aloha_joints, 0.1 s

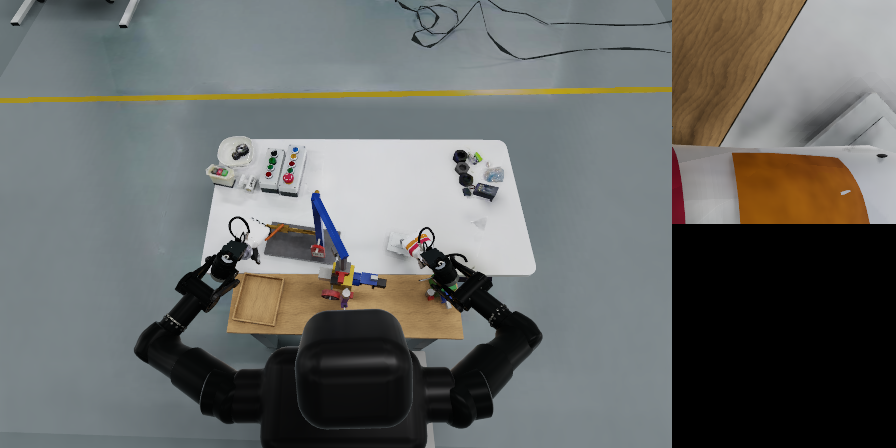R joints 40 -36 29 84 -125 24 -10, 448 -242 52, -14 18 -97, 85 53 -3, 94, tips -73 87 180, -76 204 194, -69 120 144, -87 119 134, -108 124 126. L joints -36 46 -47 -97 121 -38 10, 438 261 128, -15 -16 -98, 98 -17 -12, 94, tips -2 115 175, -4 228 175, 17 144 132, 32 153 122, 53 161 116. Camera -15 8 1237, 44 1 -90, 1 -100 -1
[-0.630, 0.807, -0.823, -1.691, 2.109, -0.657, 0.171, 1.00, -0.002, 0.115, 0.175, -0.004, 0.228, 0.175, 0.017, 0.144, 0.132, 0.032, 0.153, 0.122, 0.053, 0.161, 0.116, 0.698, -0.633, 0.512, 1.475, -2.178, 0.426, -0.172, 1.00, -0.073, 0.087, 0.180, -0.076, 0.204, 0.194, -0.069, 0.120, 0.144, -0.087, 0.119, 0.134, -0.108, 0.124, 0.126]

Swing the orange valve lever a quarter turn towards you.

[-0.600, 0.804, -0.831, -1.756, 2.084, -0.684, 0.230, 1.00, -0.002, 0.115, 0.175, -0.004, 0.228, 0.175, 0.017, 0.144, 0.132, 0.032, 0.153, 0.122, 0.053, 0.161, 0.116, 0.698, -0.633, 0.512, 1.475, -2.178, 0.426, -0.172, 1.00, -0.073, 0.087, 0.180, -0.076, 0.204, 0.194, -0.069, 0.120, 0.144, -0.087, 0.119, 0.134, -0.108, 0.124, 0.126]
